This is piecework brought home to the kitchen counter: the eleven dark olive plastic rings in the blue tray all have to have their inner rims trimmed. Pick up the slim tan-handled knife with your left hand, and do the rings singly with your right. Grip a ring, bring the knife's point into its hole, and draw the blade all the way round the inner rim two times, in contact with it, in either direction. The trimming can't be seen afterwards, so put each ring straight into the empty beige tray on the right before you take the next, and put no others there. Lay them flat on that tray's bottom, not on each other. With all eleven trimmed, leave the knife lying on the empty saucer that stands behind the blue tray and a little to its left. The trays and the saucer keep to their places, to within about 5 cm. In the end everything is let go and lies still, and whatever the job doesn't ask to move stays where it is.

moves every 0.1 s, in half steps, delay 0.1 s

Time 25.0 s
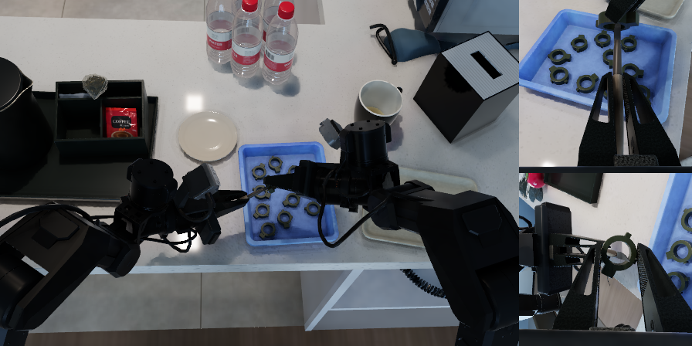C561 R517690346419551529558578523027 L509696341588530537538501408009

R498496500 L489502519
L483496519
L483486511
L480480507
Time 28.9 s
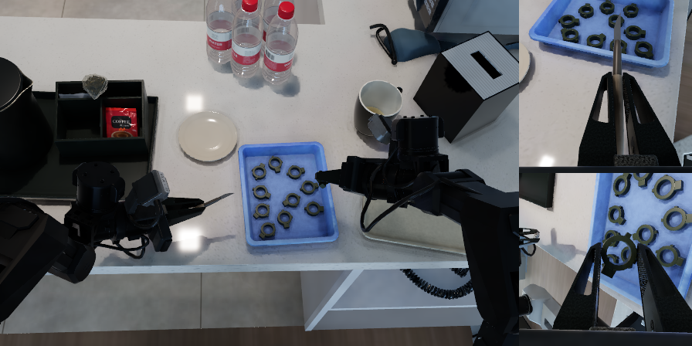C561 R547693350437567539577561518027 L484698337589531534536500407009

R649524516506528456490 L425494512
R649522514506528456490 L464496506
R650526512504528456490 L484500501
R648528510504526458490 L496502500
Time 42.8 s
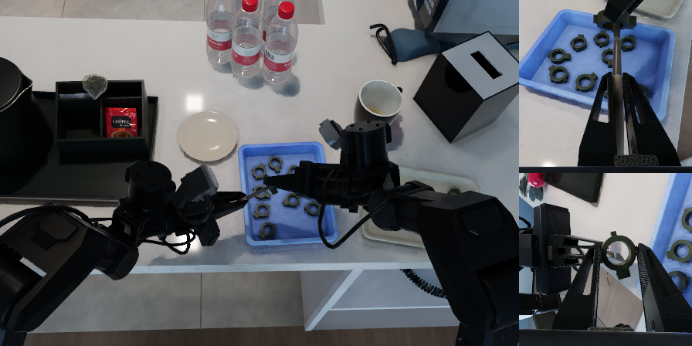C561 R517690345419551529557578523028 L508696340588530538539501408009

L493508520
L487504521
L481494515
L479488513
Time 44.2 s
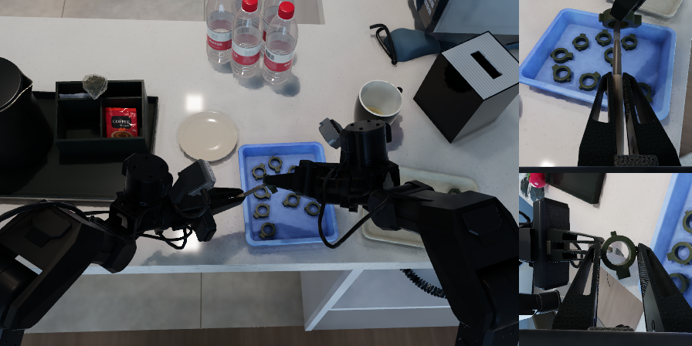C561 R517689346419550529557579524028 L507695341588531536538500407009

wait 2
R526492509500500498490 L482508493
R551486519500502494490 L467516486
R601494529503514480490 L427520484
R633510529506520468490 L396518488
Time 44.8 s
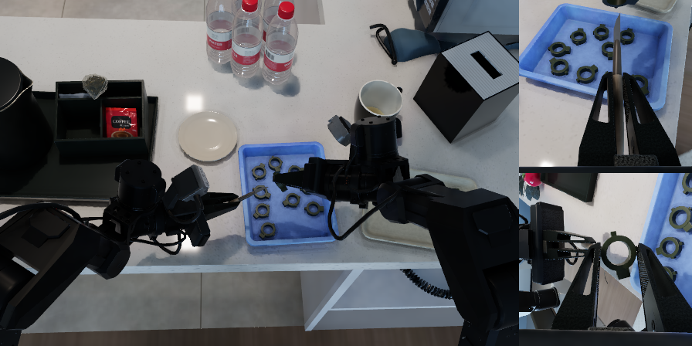C561 R526689348423555531562575523028 L501697338589531535536500407009

R651522526506526460490 L376508501
R651528524506528454490 L375498509
R649530518507528450490 L401492513
R649530516507530450490 L427494512
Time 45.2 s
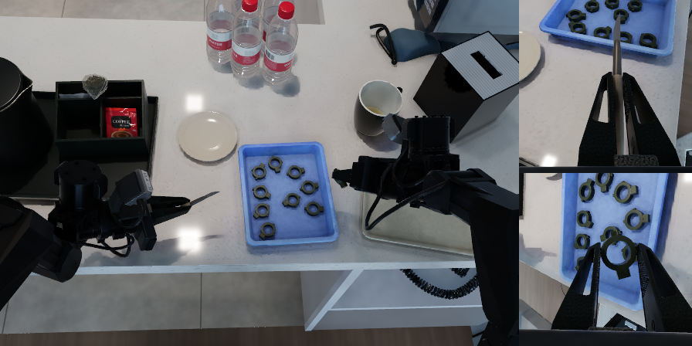C561 R560696353456576548589545510028 L478697338588531536538500407009

R649532516505530450490 L464498506
R647534516505528450490 L486500501
R643542516506526454490
R641554514504526458490
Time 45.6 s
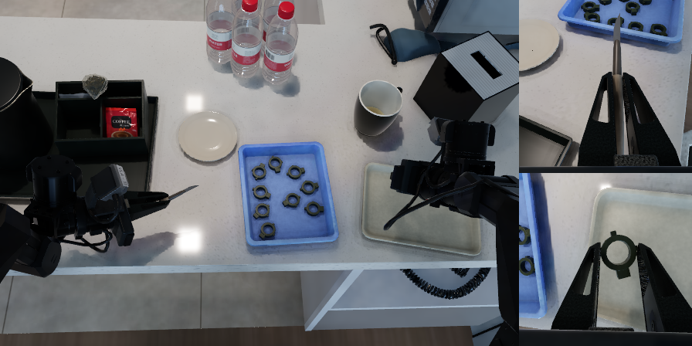C561 R585700357490582557599515496028 L475697339588531537538500408009

R604578506500518472490
R568594504499512482490
R530578496498506492490
R508552492
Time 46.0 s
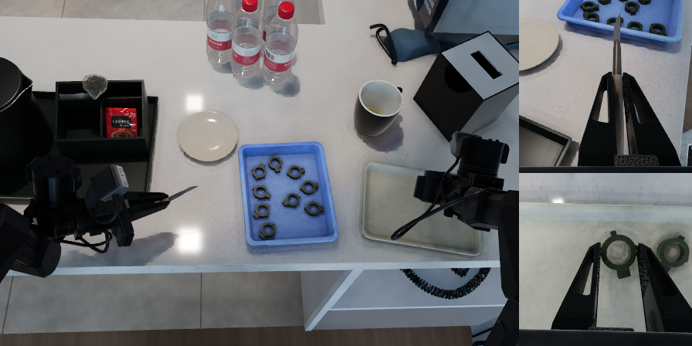C561 R601716358508582557599501486028 L475697339588531536538500408009

R502520498
R502506502
R502504498
R502504498
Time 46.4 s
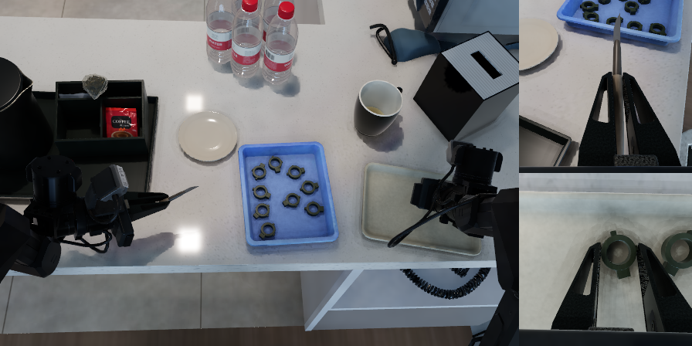C561 R601717358508581558599500486028 L475697339588531536538500408009

hold
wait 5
R500490500498500500514
R500476500498500500511
R474440499500490500509
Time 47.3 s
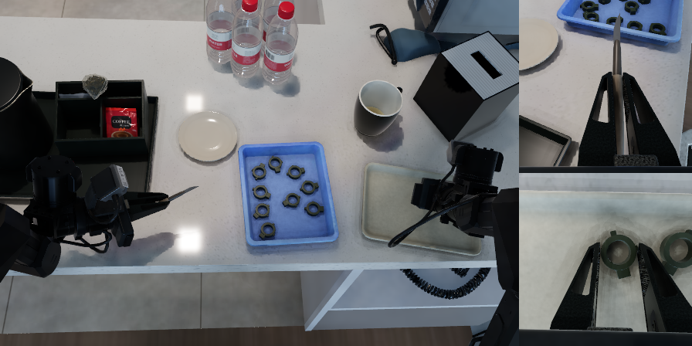C561 R601716356508583555599500486037 L475697339588531536538500408009

R450404503504480500500
R399418509506470500500
R365454509506462500500
R342490497502454500500
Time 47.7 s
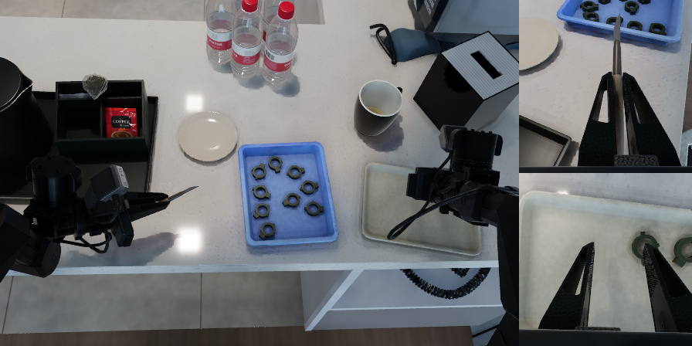C561 R585704357498582558600500503038 L475697339588531536538500408009

R344494496502452500500
R344494496502450500500
R344494498502450500500
R342496497500452502500
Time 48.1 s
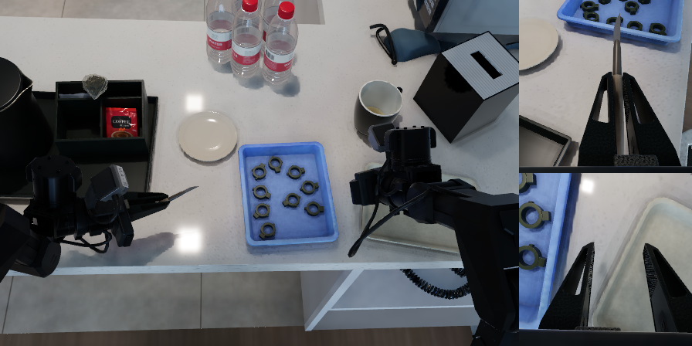C561 R556705356480582554594499535038 L475697339588531536538500408009

R342496495500454502500
R344500496502458502500
R346506496502460502500
R382520496502470500500
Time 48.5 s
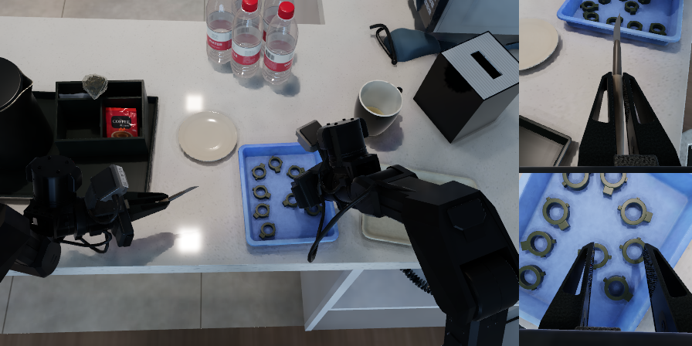C561 R524706355464582545578500562038 L475697339588531536538500408009

R416530497502480500500
R460520500500490500500
R482504501
R492490502
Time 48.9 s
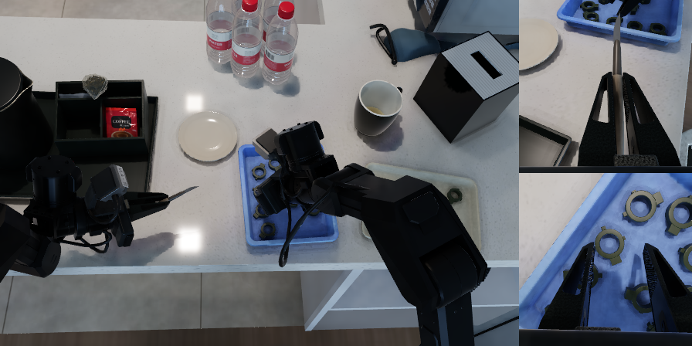C561 R518711355462583542574500567038 L475697339588531536538500408009

R494488502
R494490502
R494490502
R494492500
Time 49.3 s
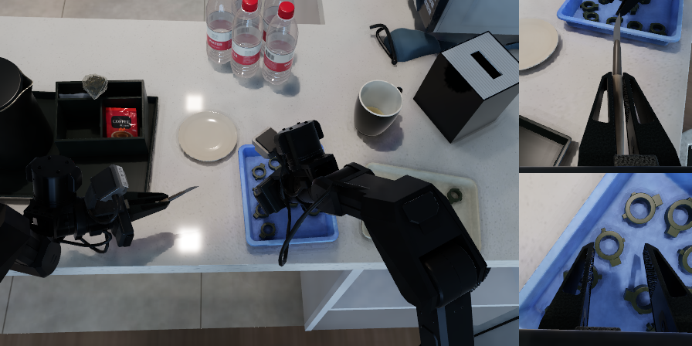C561 R517710355462582542574500567038 L475697339588531536538500408009

R496496500
hold
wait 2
R494516498
R490532495
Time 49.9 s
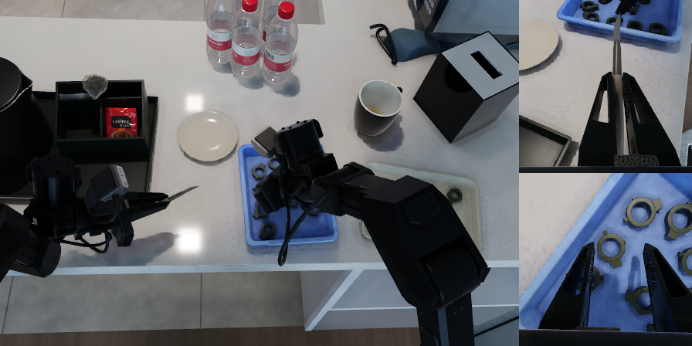C561 R517710355461582543574500567038 L475697339588531536538500408009

R492538494
R498538492
R502528498
R502522500
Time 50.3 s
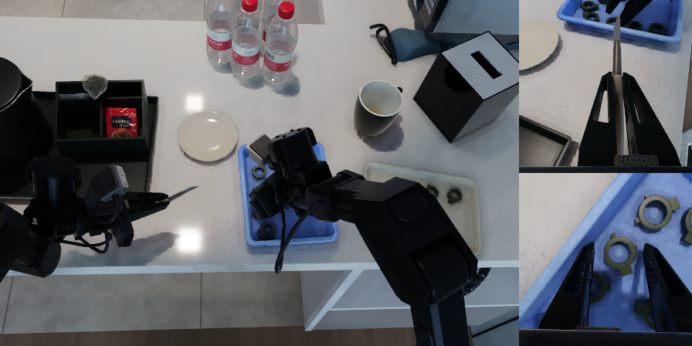C561 R515715354461582542573500568038 L475697339588531536538500408009

R502516498
R504510498
R502506498
R502504500
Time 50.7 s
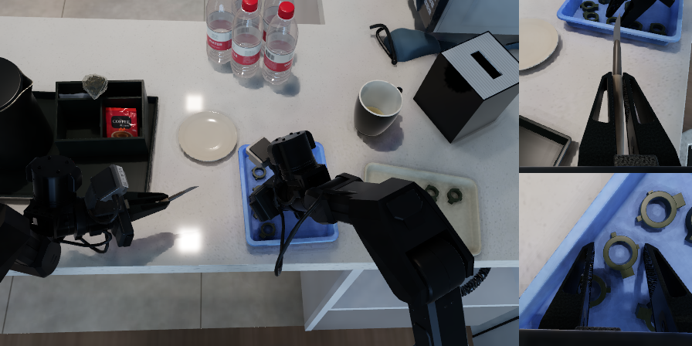C561 R515717354461582542573500568038 L475697339588531536538500408009

R502504500
R502504500
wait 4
R502500500500502500462
R500500500500500500462
R500500500500500500474
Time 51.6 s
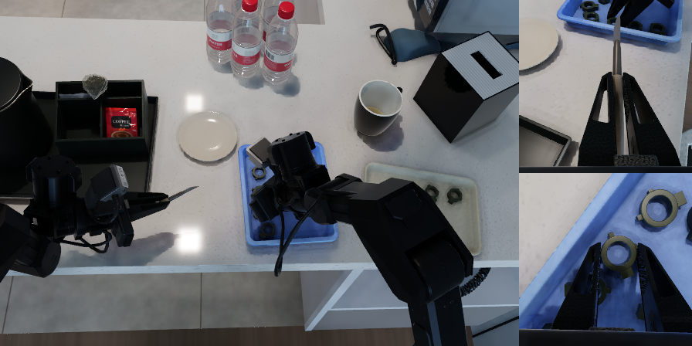C561 R515717354461582542574500568027 L475697339588531536538500408009

R500500500500500500474
R500500500502500500474
hold
hold
R500478500
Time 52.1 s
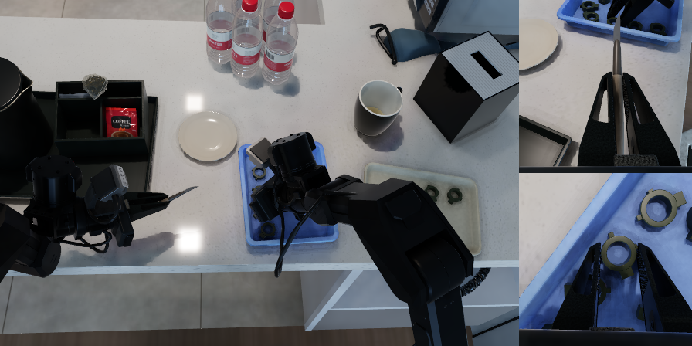C561 R515717354461581543574500567027 L475697339588531536538500408009

R500454500
R498432498489508519490
R494418500482516539490
R504430498475520547490
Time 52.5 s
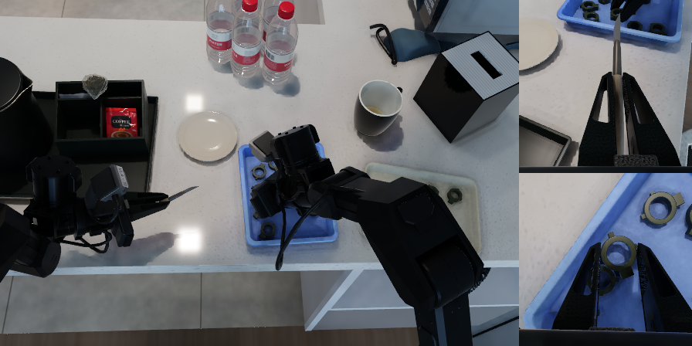C561 R514708352453580537576515563027 L475697339588531536538500408009

R508442496473522549490
R511452491471522549490 L528500500
R511456487471522549490 L558500499
R513456483471522549490 L606500494
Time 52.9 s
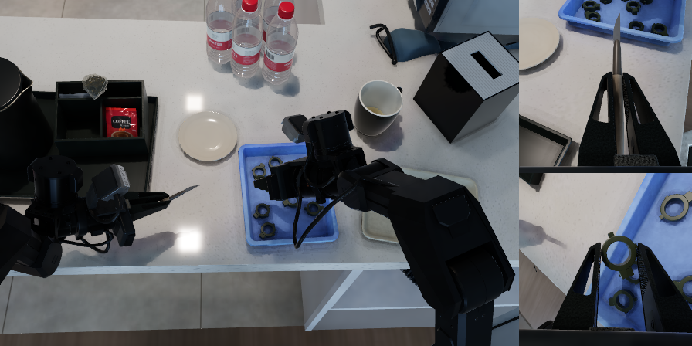C561 R515698350432567530572554543027 L478697339587531537539500408009

R513454479471520547490 L635500493
R513462479480516535490 L617500490
R511470483487512525490 L583500492
R505482490493506514490 L538500498
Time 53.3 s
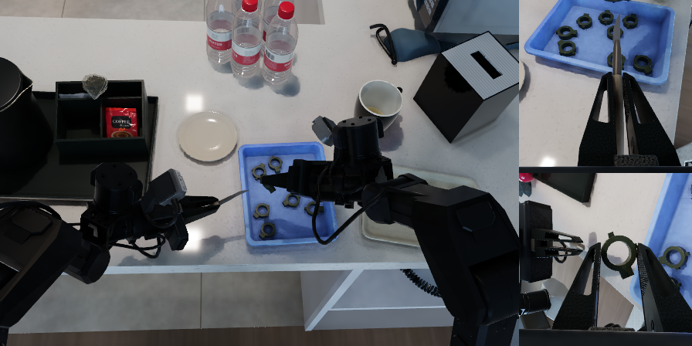C561 R516690346419551528558578524027 L499697338588531536538501407009

R504492498 L516500501
R502496500 L506500502
R502496500 L502500502
R502496500
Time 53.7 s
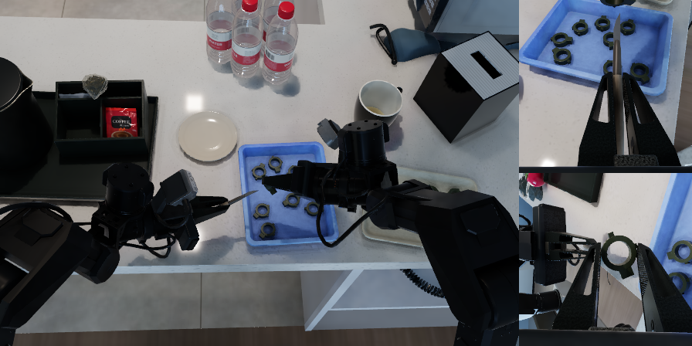C561 R517690345419551529557579523027 L500697338588531536538501407009

R502496502
hold
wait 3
L512498505
L524496509
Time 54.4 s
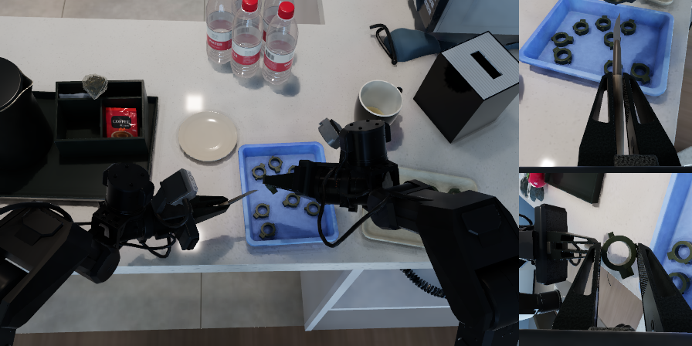C561 R517690345419550529557579523027 L501697338588531537538500408009

L531492512
L532490510
L524490499
L517490487
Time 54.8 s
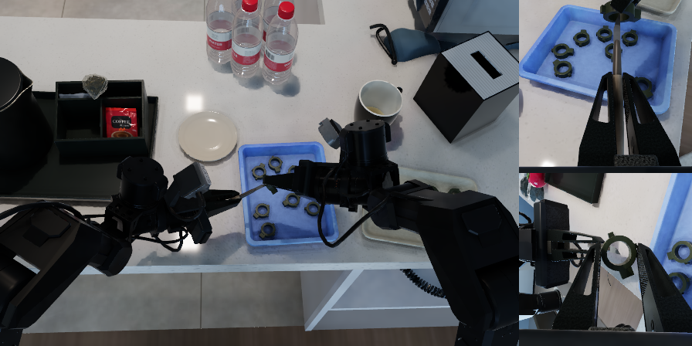C561 R517690345419550529557579523027 L506695340588531537538501408009

L515502487
L512512493
L508518504
L501520512
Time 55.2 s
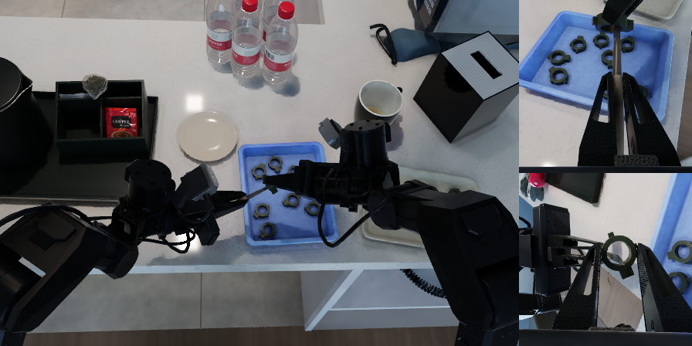C561 R517690345419551529557579523027 L508695340588530538539501408009

L495514518
L489506519
L485498517
L481490515
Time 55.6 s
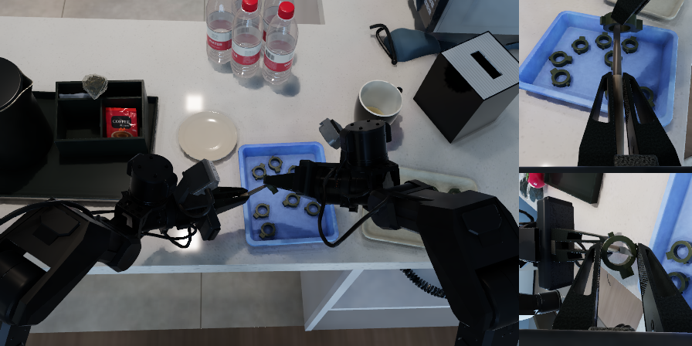C561 R517690346419550529557579523027 L508696342589530535537500407009

L480482507
L480478503
L486476491
L491480483
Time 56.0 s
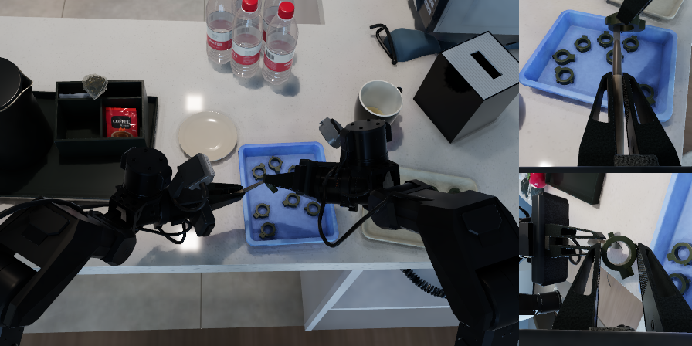C561 R517689346418550529557579524027 L506693342588532535537499407009

L499486478
L505490476
L511498479
L515508481
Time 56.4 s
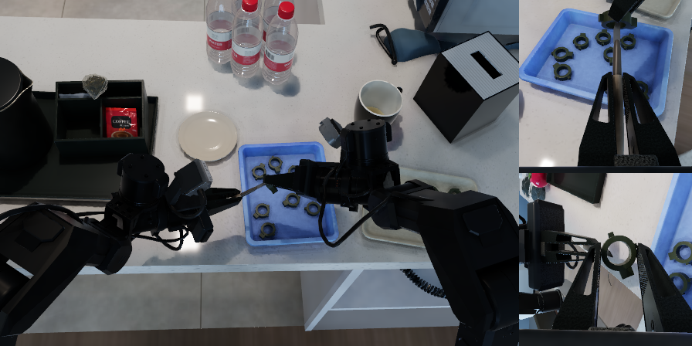C561 R517689345418550529557579523027 L505693339587532538540500408009

L517516487
L517522491
L512522503
L509522511
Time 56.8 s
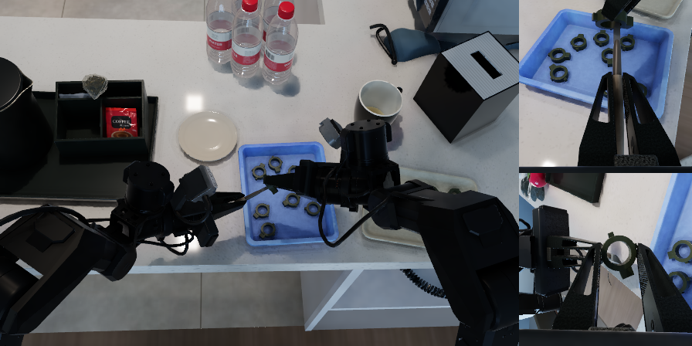C561 R517690345419551529557579523027 L508695339587530538539501408009

L503516516
L495512520
L487502519
L483496519
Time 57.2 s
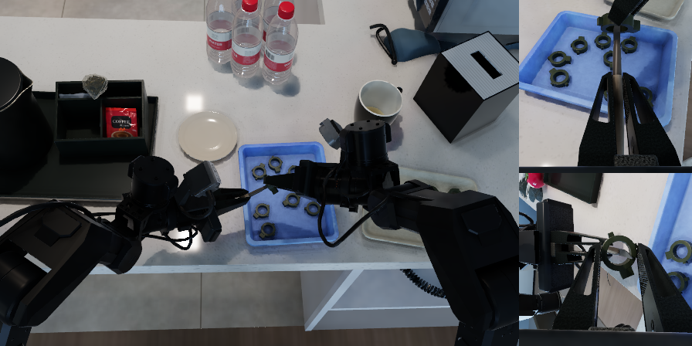C561 R517690346419551529557579523027 L508696342589530536537500407009

L481488511
L480480507
L482478499
L486474491
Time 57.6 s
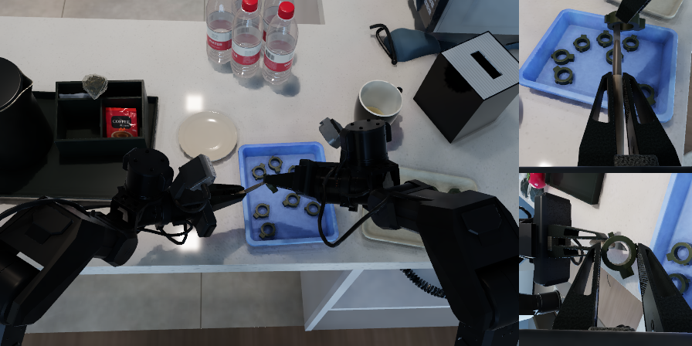C561 R517689346418550529557579524027 L506694342588531535537499407009

L493482482
L499484476
L505494478
L511500477
